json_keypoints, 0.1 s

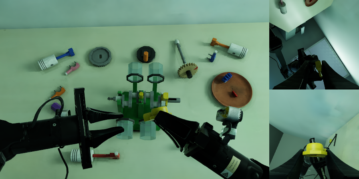R 182 -41 386, 56 82 13, 26 -2 -97, 42. L 189 54 347, 23 -94 -25, 83 5 55, 25. Camera 18 12 855, 44 0 -90, -2 -100 -1
{"right": {"points": [114.6, -138.7, 370.4, 173.8, -39.8, 415.9, 189.9, -41.3, 356.1]}, "left": {"points": [162.2, 167.4, 377.1, 208.3, 55.6, 359.8, 170.4, 53.1, 334.8]}}

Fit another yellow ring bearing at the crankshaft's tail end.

{"right": {"points": [116.8, -136.2, 365.2, 181.8, -37.6, 389.1, 186.8, -38.3, 369.7]}, "left": {"points": [158.0, 166.2, 386.6, 205.6, 55.1, 369.7, 164.8, 49.3, 352.0]}}
